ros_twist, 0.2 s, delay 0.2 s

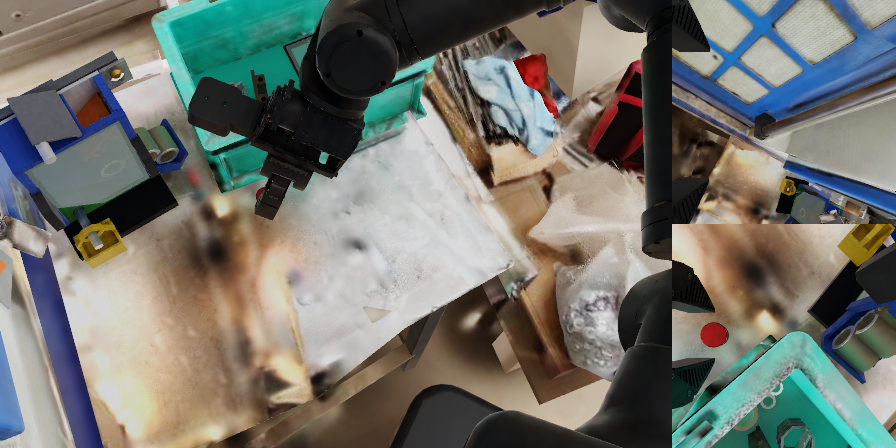R 442 -303 71, 25 6 -97, 19 -98 -1, 44. L 265 227 540, 56 -11 -82, -18 -98 1, 108. Camera 178 19 1032, 16 -31 -94, -88 -47 0

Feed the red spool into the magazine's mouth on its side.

right_twist: {linear: {x: 0.013, y: 0.004, z: -0.060}, angular: {x: 0.00, y: 0.00, z: 0.00}}
right_gripper: {position: 0.044}
left_twist: {linear: {x: 0.000, y: 0.000, z: 0.000}, angular: {x: 0.00, y: 0.00, z: 0.00}}
left_gripper: {position: 0.108}
